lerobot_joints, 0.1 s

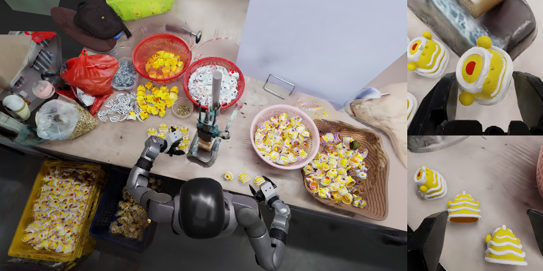R joints 48 -25 -25 -18 18 -8 47, 118 -244 101, 76 36 -54, 49 -86 12, 65. L joints -40 45 -27 5 -15 46 -65, 285 91 87, 6 -65 -75, -91 -34 23, 43. Camera -37 6 1113, 35 -2 -94, -3 -100 1
{"right_j1.pos": 48.4, "right_j2.pos": -25.4, "right_j3.pos": -25.0, "right_j4.pos": -18.2, "right_j5.pos": 18.1, "right_j6.pos": -8.3, "right_j7.pos": 47.0, "right_grip.pos": 80, "left_j1.pos": -40.3, "left_j2.pos": 44.6, "left_j3.pos": -27.3, "left_j4.pos": 5.5, "left_j5.pos": -15.1, "left_j6.pos": 45.8, "left_j7.pos": -65.4, "left_grip.pos": 53}

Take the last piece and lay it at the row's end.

{"right_j1.pos": 49.5, "right_j2.pos": -24.7, "right_j3.pos": -22.9, "right_j4.pos": -24.4, "right_j5.pos": 17.1, "right_j6.pos": -6.9, "right_j7.pos": 45.7, "right_grip.pos": 81, "left_j1.pos": -39.0, "left_j2.pos": 42.5, "left_j3.pos": -24.1, "left_j4.pos": 4.6, "left_j5.pos": -19.2, "left_j6.pos": 50.6, "left_j7.pos": -65.3, "left_grip.pos": 0}
